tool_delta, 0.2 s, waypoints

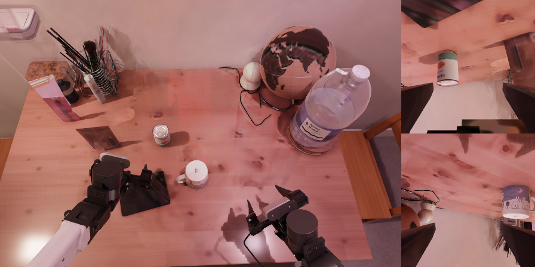R 182 722 153, -29 58 76, -89 12 -43, 88. L -203 728 247, 9 67 73, -98 -8 18, 88. Camera 865, 1 90 43, 100 -1 0

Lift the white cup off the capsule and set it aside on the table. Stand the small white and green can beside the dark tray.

R486517515492509494500 L483485525505513502500
